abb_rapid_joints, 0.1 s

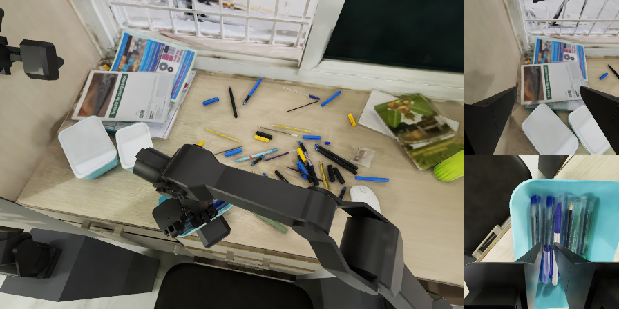R joints 71 137 118 -67 0 -61, 158 58 40, 2 7 -100, 75 66 6, 17. L joints 0 71 73 -44 -1 1, 355 399 276, 74 2 -67, 0 -100 -2, 86. Camera 15 -43 600, 48 6 -88, 13 -99 0
T_ROB_R: MoveAbsJ [71.0,136.5,117.8,-67.0,-0.1,-60.8], vmax, fine, tool0;
T_ROB_R: g_MoveTo 16.5;
T_ROB_L: MoveAbsJ [0.1,71.0,72.7,-43.9,-0.8,1.0], vmax, fine, tool0;
T_ROB_L: g_MoveTo 86.0;

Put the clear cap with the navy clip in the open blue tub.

T_ROB_R: MoveAbsJ [70.9,136.3,121.8,-71.3,-0.1,-60.5], vmax, fine, tool0;
T_ROB_R: g_MoveTo 17.5;
